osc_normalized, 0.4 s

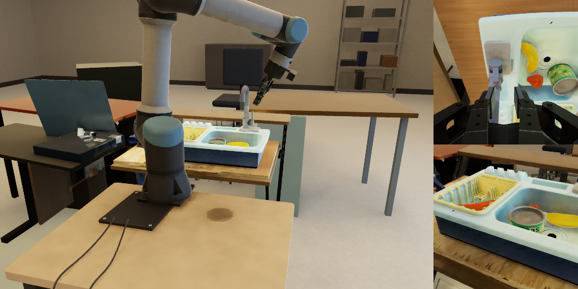R 421 -217 187, 2 45 -89, -100 4 -1, 24. Camera -908 -399 456, 92 24 -32, 25 -97 0

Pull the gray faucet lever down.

[0.057, 0.001, -0.102, -0.008, -0.003, -0.011, 0.43]
